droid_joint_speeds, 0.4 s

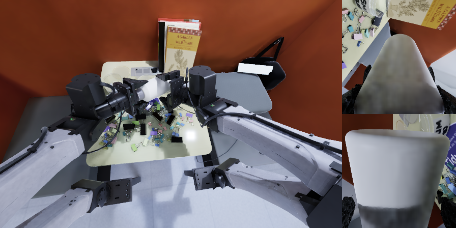R joints 23 76 38 13 -21 99, 343 -21 465, 64 65 -40, -49 -5 -87, 93. L joints -16 71 35 13 35 -99, 320 35 479, 56 -76 -33, 49 -1 87, 72. Camera 50 0 851, 41 -11 -90, -13 -99 6

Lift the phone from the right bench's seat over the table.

[-0.61, -0.78, -0.25, -0.78, -0.37, -0.73, 0.00, 0.42, -0.49, 0.11, -0.93, 0.16, 0.49, 0.68]
